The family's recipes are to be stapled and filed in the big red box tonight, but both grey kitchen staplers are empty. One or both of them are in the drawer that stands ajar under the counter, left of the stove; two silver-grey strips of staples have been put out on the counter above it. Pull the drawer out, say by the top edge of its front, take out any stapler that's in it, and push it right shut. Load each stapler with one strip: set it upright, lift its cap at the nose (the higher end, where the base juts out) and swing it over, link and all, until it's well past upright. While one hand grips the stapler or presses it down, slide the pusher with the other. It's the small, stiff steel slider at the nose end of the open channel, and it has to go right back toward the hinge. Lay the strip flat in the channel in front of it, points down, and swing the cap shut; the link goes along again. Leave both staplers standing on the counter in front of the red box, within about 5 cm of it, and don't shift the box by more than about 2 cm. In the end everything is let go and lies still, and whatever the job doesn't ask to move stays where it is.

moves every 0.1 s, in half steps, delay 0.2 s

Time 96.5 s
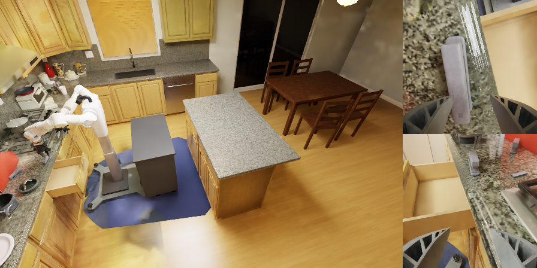C539 R122844653504550414400500496047e142771783 L129846581499600496600501503039e202740588

L554516501496522501500
L552516500495522503495e561512480
L561518499492528504495
L551516504497522503500
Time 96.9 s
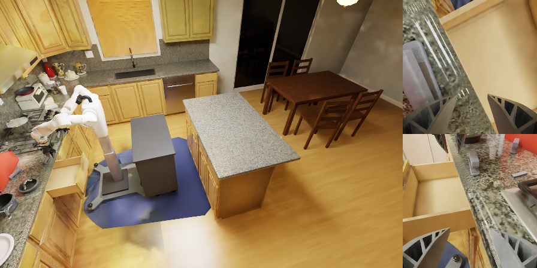C539 R122844653504550414400500496047e142771783 L141849579497599490599502483032e214739585

L551514504497522503495
L561516500492528504495
L551516504495520503500
L551516504497520503495e570520499
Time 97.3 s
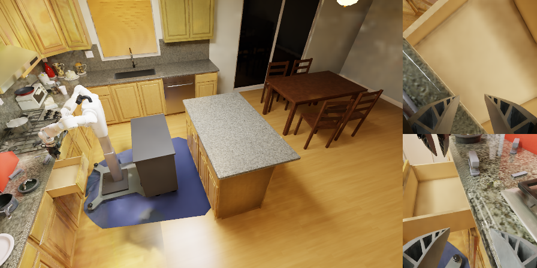C539 R122844653504550414400500496047e142771783 L151851579493599486594502467027e226742582

L561518499494528505495e580508513
L553518506497522503500
L556516501497520503495
L564516497494528506495
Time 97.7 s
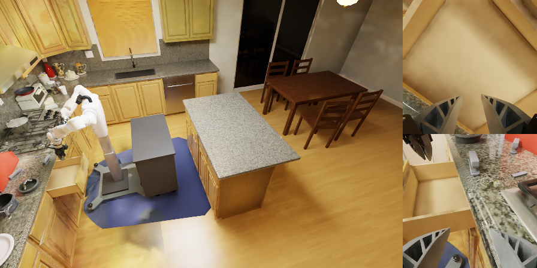C539 R122844653504550414400500496047e142771783 L163855579487598484586503450021e241743584

L558516497495520503500
L561516500497520503495
L563518499496526507495
L561516499497518503500
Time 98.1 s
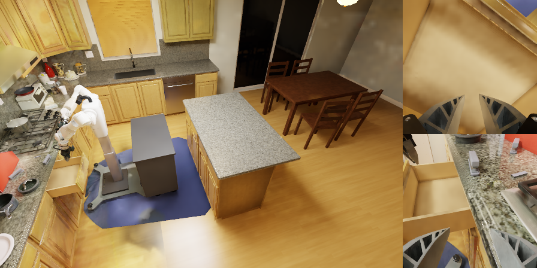C539 R122844653504550414400500496047e142771783 L172858578480597483577505436015e249737591

L561518500497520503500
L566518498496526507500
L559516500499518504500
L557520499497518503495
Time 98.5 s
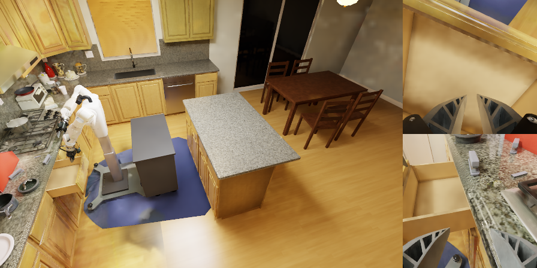C539 R122844653504550414400500496047e142771783 L184861578471595484561506421012e255731600

L559526500496528507495
L552524502497518501500
L547534498495518503496
L544548501490528505500
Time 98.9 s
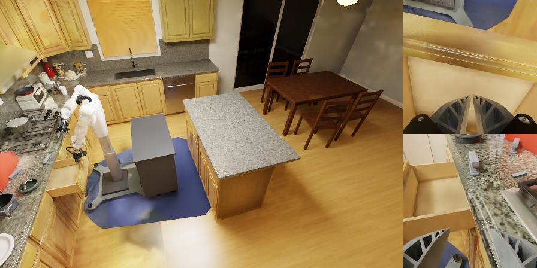C539 R122844653504550414400500496047e142771783 L195865578466593487548505413003e256729603

L540540506496516501500
L529544509496514501500
L522560505488524505500
L524554510491518501500
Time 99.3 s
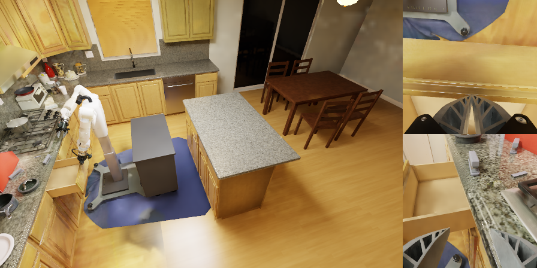C539 R122844653504550414400500496047e142771783 L200873577460591486533500406000e255732599

L517548507493516502500
L506550500490520505500
L487538496494512505500
L465516491499502504500
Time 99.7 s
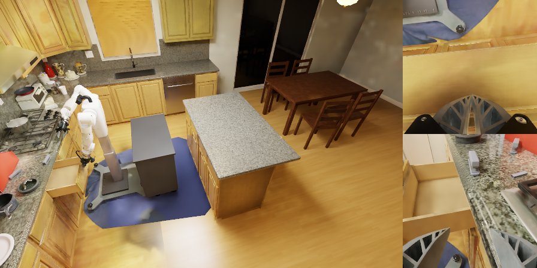C539 R122844653504550414400500496047e142771783 L202883578455588485519493402000e254740591

L441500481498500508500
L429498479497500510500
L431494480496502511500
L431494480496502511500
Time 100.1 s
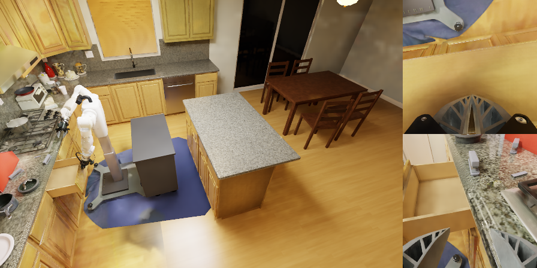C539 R122844653504550414400500496047e142771783 L195886575453587485519493402000e253746587

L431498480497500510500
L431496480497500510500
L425492478496502511500
L423496478496502511500
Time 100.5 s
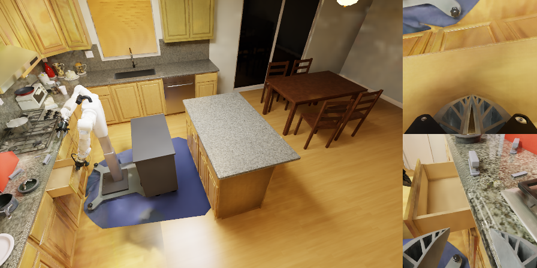C539 R122844653504550414400500496047e142771783 L184886572449584483519492402000e253751584

L429496479496500511500
L429494479496500511500
L427496479498500512500
L431494480499500510500
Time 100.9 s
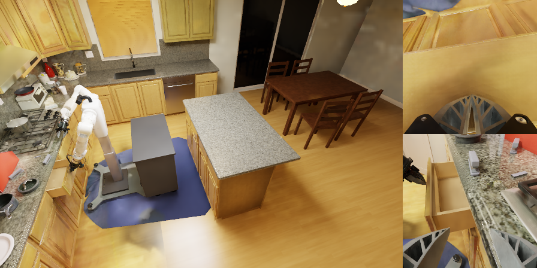C539 R122844653504550414400500496047e142771783 L170886568443580482519491402000e251758581

L427492479497500510500
L425494478496500511500
L429494479496502511500
L433492481497502510500
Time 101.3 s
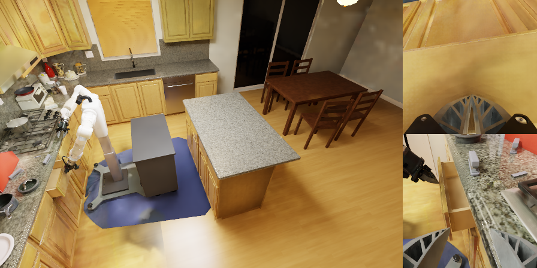C539 R122844653504550414400500496047e142771783 L157886564438576481520491402000e249765578

L438494483497500510500
L444494484497500510500
L454494487498500508500
L471494493
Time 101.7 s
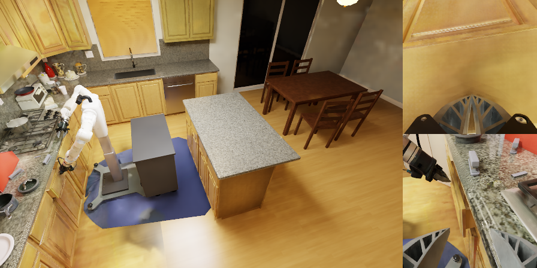C539 R122844653504550414400500496047e142771783 L147886561435573480520491402000e247771576

L475494494
L475496492
L473494492
L479492493
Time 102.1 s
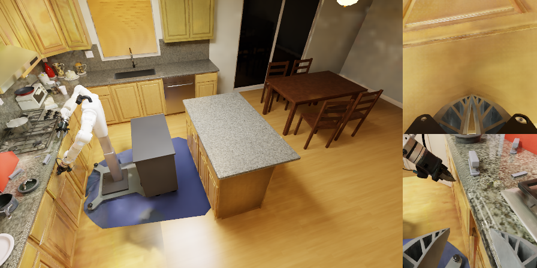C539 R122844653504550414400500496047e142771783 L142886559434572479520490403000e245775575

L481492494
L478494495
L477494495
L478494495
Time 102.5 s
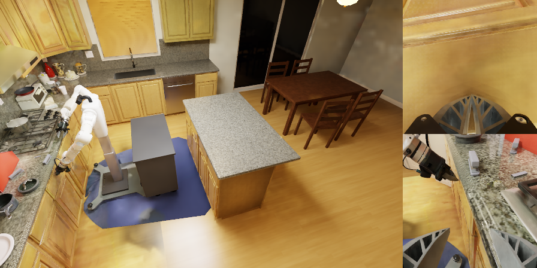C539 R122844653504550414400500496047e142771783 L139886558434572479520490403000e244777575

L484494497
L490494499
L490492499
L490492499
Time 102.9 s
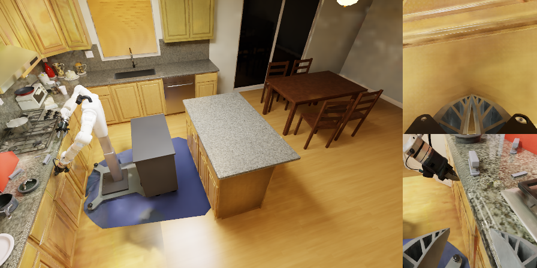C539 R122844653504550414400500496047e142771783 L137886558434572479520490403000e244777575

L490492499
L490492499
L490492499
L490492499
L513480506497510491514
L536468513492520479510
L543458511489522475516
L539460515491522476508
L522450517492526479509
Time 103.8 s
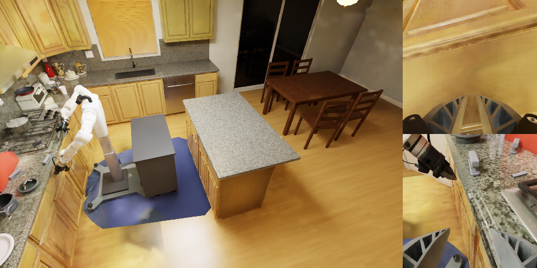C539 R122844653504550414400500496047e142771783 L143883559440578482510485402013e246773576

L507444517492528479505
L491436514493530483507
L485432514492532485505
L486432512490532484507
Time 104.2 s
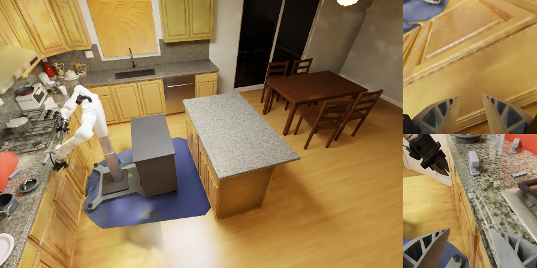C539 R122844653504550414400500496047e142771783 L148873564453588490484480403025e249766578

L484432512490530486505
L485434514490530486506
L487438515490532486500
L484440516490532486507
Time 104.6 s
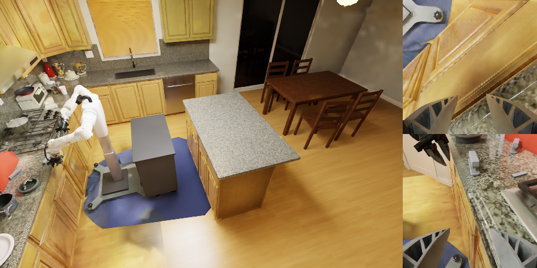C539 R122844653504550414400500496047e142771783 L147861566462592493463477410032e248766578

L484442516489530488505
L476450522493530489505e465566485
L473460525494530487500
L460470533499532491500
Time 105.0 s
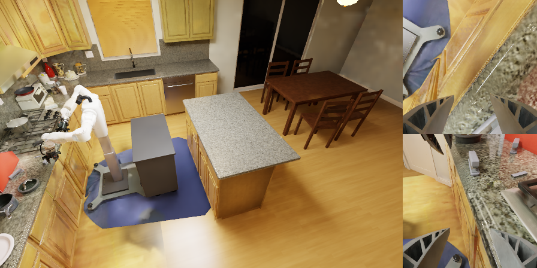C539 R122844653504550414400500496047e142771783 L145849570473596493438477425041e243772575

L452476539501534490500
R499506470 L460488533500534485500e426470489
R498512441500496500500 L460488533497536484500e419466491
R503516425501492498500 L461486530497534484500e418464495
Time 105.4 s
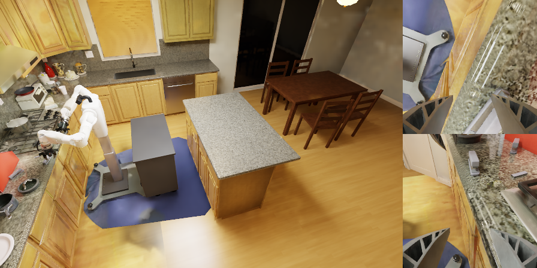C539 R121844651503550413400499497047e140772781 L139846576477597499425481437042e233780573

R505512451503494499500 L474490515497520489500e446470498
R507512452500494500500 L479496512498514493500
R500514439 L479498519499520491500
R501516425500494500500 L473496525499522489500
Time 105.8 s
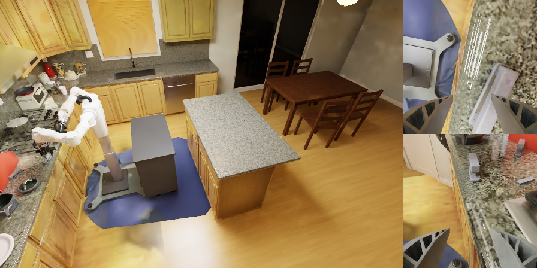C539 R120846640506550414400500493047e133772770 L133844581484599501414487451042e221776572

R507510452502494501500 L481498515498512493500
R507510452500494500500 L481498515497514495500e467474506
R499514437501494498500 L477498520498520493500e457466511
R502516429501494498500 L475496519497520491500
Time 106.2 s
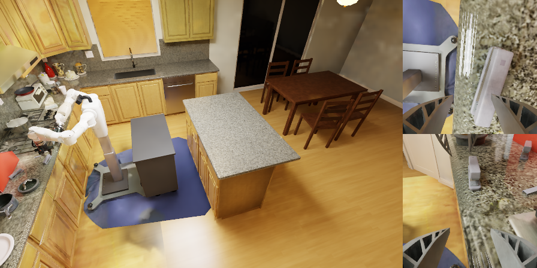C539 R120848629508550414400499491047e129774760 L129844585490599502407492463042e212774573

R508512450 L484498512498512493500
R508510461500496500500 L486498512499510496500
R501508463 L486498510499512496500
R503508463500496500500 L486498512497512495500e472468514
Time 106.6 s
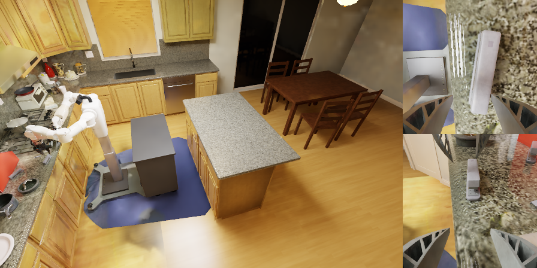C539 R119850618510550414401500488047e126776750 L125843588495600501404496474042e204769576

R505506470 L489498509497508495500e477464514
R503504476 L492498504497506497500
R504504480 L495500503499504497500
R503506484501498498500 L494500505499504497500
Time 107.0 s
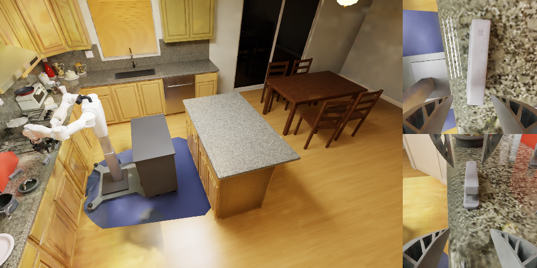C539 R119851612511550414401500487047e125778744 L123843590498600501402498480042e200765578

R503504484 L494500505499506497500e488470511
R500504485 L494500505e489464513
R503504484500498500500 L496498499499504497500
R504504489
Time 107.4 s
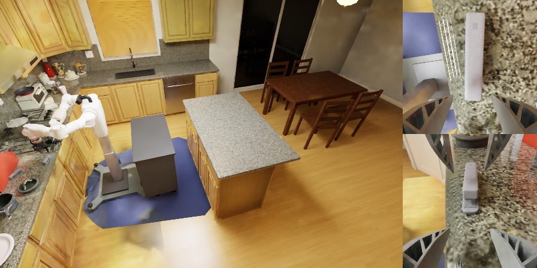C539 R119852609512550414401500486047e125778741 L121843592499600501401499484042e198763579

R504502495
R503500499 Le499486504
Le499486504
hold
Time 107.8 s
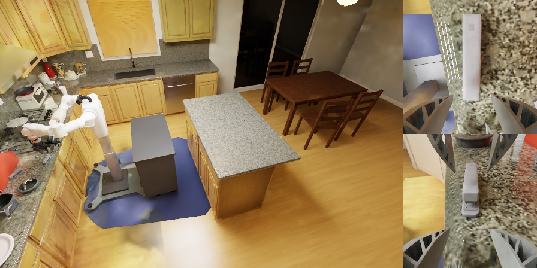C539 R119852608513550414401500485047e125779740 L121843592500600501401500485042e197760580

hold
hold
hold
hold
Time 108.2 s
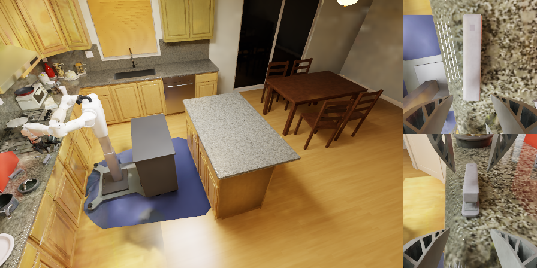C539 R119852608513550414401500485047e125779740 L121843592500600500401500485042e197759580

hold
hold
hold
R503512471500500500495
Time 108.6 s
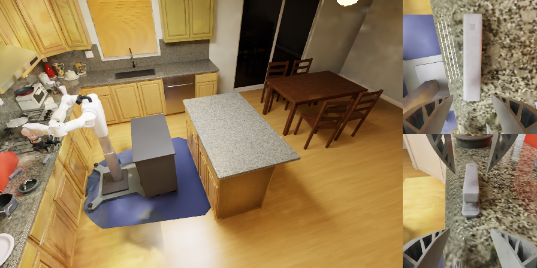C539 R119852608513550414401500485047e125779739 L121843592500600501401500485042e197759580

R503524444500500500495
R511520453
R513512464 L499524508498500499494e493482508
R506510468 L500550515498500499494e488484511
R506512468 L506552506
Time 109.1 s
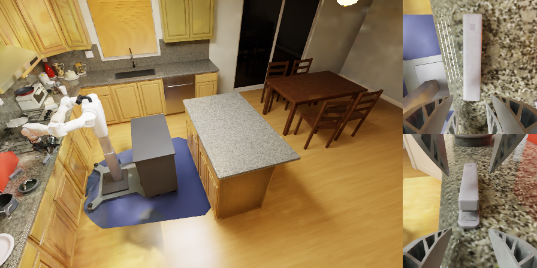C539 R119856600513550414401500485043e125782732 L121843592500600501401500485041e196759581

R507512471 L506540500
R505506483500500500460 L504522501500500500480
R506504494500500500460 L504510501500500500480
R502504501502500501471 L504504501500500500489
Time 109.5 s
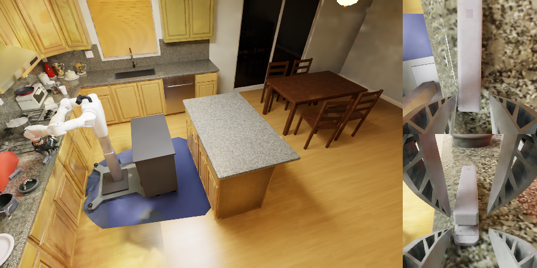C539 R120857595513550414401500485036e126784727 L121851593500600500401500485032e195758582

R502504501502500501473 L502502501500500500494
R502504501502500501473 L502502501500500500494
R504504501502500501473 L502502501500500500494
R503504503 L503474490500500500504
R503504503 L505446478
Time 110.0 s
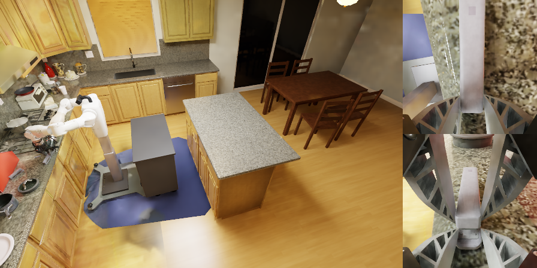C539 R120857594512550414401500486027e126784726 L121852593500600500401499486023e195757582

R499504502 L501446477e510466507
R497504503 L500450466e510466509
R497504503 L504448453
R497504503 L503456457
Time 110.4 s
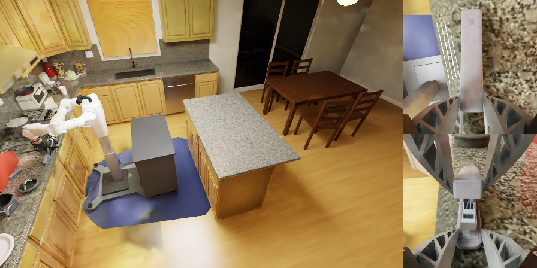C539 R121857594513550414401500485027e126784726 L122843590500600501401500486023e197754582

R499504502 L506466449
R499504502 L507468437e508480507
R499504502 L506474441e503476509
R499504502 L508486435
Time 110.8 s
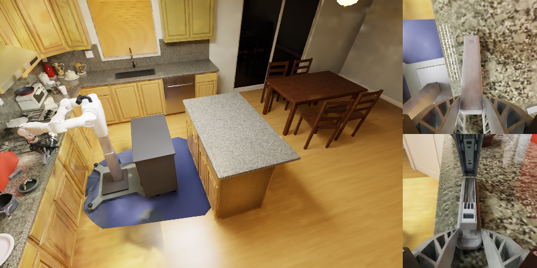C539 R121857594512550414401500485027e126784726 L123835583500600501401500487023e199751582

R499504502 L510492428
R499504502 L510498436
R501504503 L511510438
R501504503 L514518431e488500505
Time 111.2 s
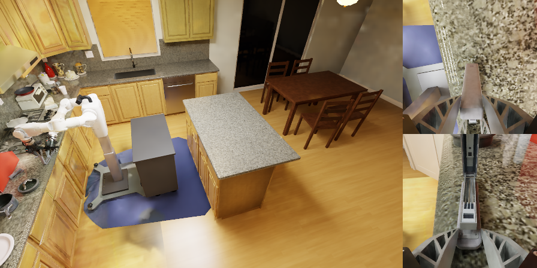C539 R120857594512550414401500486027e126784726 L124832571499600500401499486023e200749583

R501504503 L512520441e487496508
R501504503 L513530445
R501504503 L512538443
R501504503 L511534453
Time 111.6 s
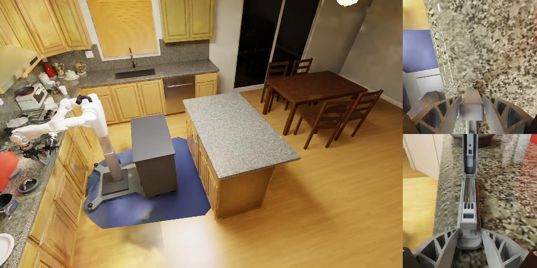C539 R120857594512550414401499486027e126784726 L126835558499600500401499486023e198750583

R501504503 L509534465
R501504503 L508538467e482512505
R501504503 L507526479501498498516e486504506
R501504503 L507510492499498497516
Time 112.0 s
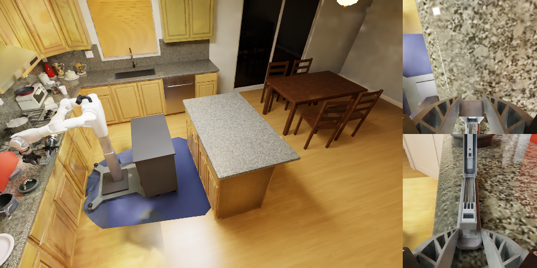C539 R120857594512550414401499486027e126784726 L127841551499600500401499486023e196753583

R501504503 L503502499501500498511
R501504503
R501504503
R501504503
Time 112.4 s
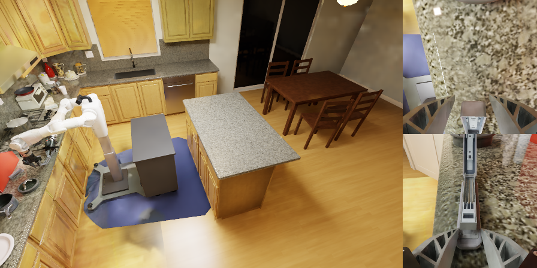C539 R120857594512550414401499486027e126784726 L128843549500600500401500485038e195753583

R501504503
R501504503 L497500530
R501504503 L491500560
R501504503 L490498566
R501504503 L492498565
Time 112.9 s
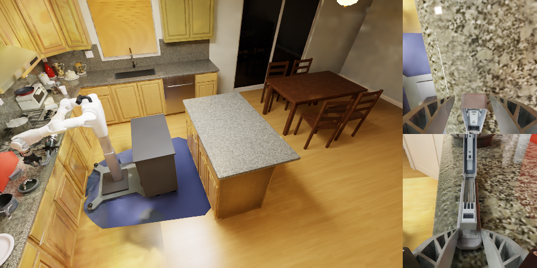C539 R120857594512550414401499486027e126784726 L127843555500600500401500485038e195752584

R501504503 L491498567
R501504503 L490498564
R501504503 L489498568499502502494e496472518
R501504503 L489498568499502502494e494472519
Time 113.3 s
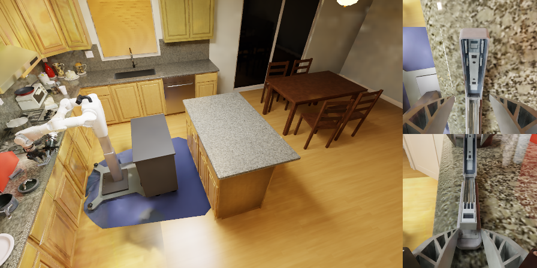C539 R120857594512550414401499486027e126784726 L125843568501600500401501485038e197748585

R501504503 L494498559
R501504503 L497500535
R501504503 L495498530
R501504503 L494498532
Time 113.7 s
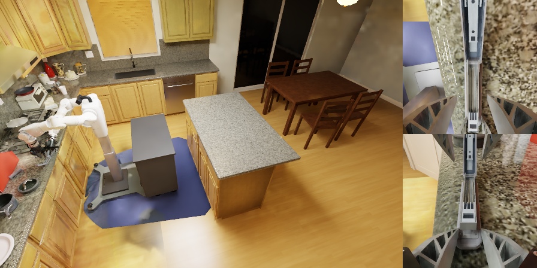C539 R120857594512550414401499486027e126784726 L123843580500600500401500486033e196744588

R501504503 L492498533
R501504503 L494498525
R501504503 L496498520
R501504503 L496498518
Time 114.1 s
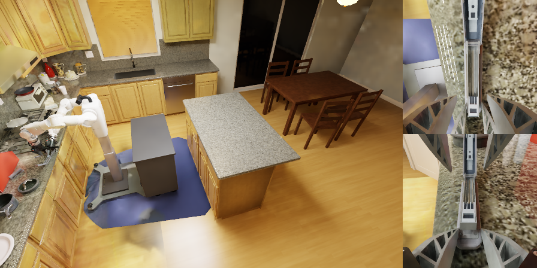C539 R120857594512550414401499486027e126784726 L123843585500600500401500485033e195743589

R501504503 L495498515
R501504503 L496498513e492490512
R501504503 L496498513e492488512
R501504503 L499498510
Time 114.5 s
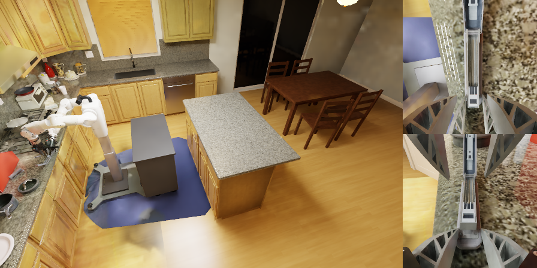C539 R120857594512550414401499486027e126784726 L122843589500600500401500485033e194742590

R501504503 L498500506
R501504503
R501504503
R501504503
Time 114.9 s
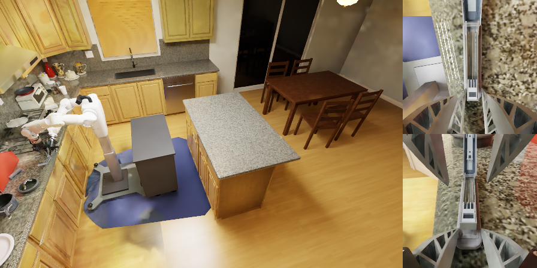C539 R120857594512550414401499486027e126784726 L121843590500600500401500486033e193741591

R501504503
R501504503
R501504503
R501504503
R501504503 L499512504500498500483
R501504503 L499524510500498500483
R501504503 L501532515501500498476
R501504503 L501534517501500498484
R501504503 L501530511
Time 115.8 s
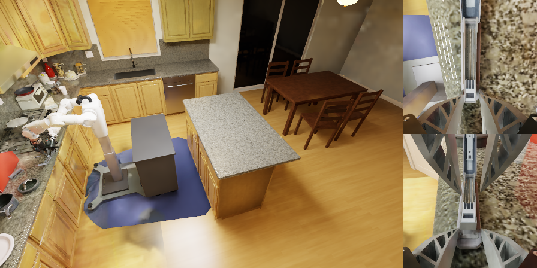C539 R120857594512550414401499486027e126784726 L121846591499600500401499484011e193742591

R501504503 L502526507
R501504503 L505516483
R501504503 L510510461
R501504503 L513512445
